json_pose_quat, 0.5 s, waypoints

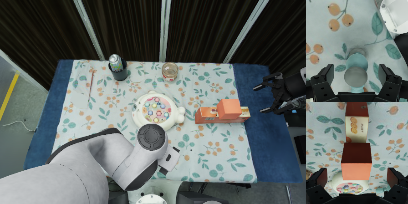R 427 -421 206, -2 54 -84, -100 -3 1, 85. L 239 -16 72, -2 0 -100, -84 54 1, 64. Camera 146 -23 824, 41 1 -91, 0 -100 -1
{"right": {"position": [0.427, -0.421, 0.206], "rotation": [0.193, -0.687, 0.671, 0.202], "gripper": 0.085}, "left": {"position": [0.239, -0.016, 0.072], "rotation": [0.008, 0.477, -0.879, -0.003], "gripper": 0.064}}

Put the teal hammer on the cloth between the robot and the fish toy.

{"right": {"rotation": [0.193, -0.687, 0.670, 0.203]}, "left": {"position": [0.238, -0.016, 0.141], "rotation": [0.001, 0.477, -0.879, 0.001]}}
